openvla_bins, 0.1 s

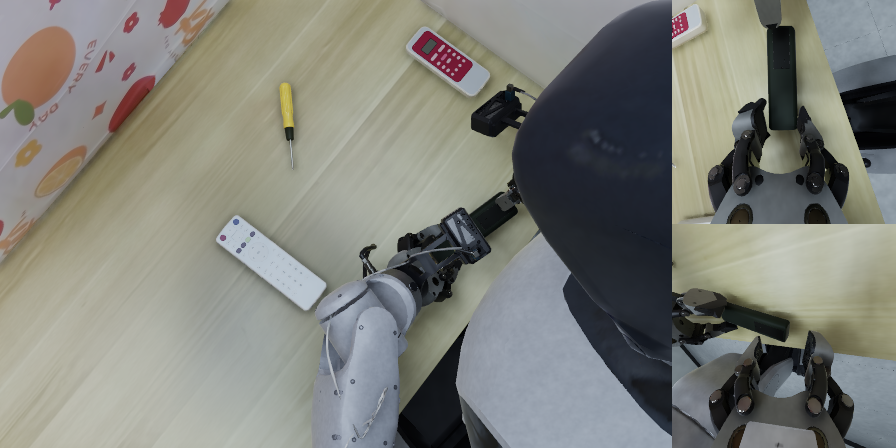R 253 -46 1180, -34 32 88, 68 -57 47, 59. L 156 37 1188, 52 -37 78, 57 82 0, 39. Camera 1206, 0 -22 -97

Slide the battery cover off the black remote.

128 131 131 131 135 128 127 128 128 131 120 130 122 47
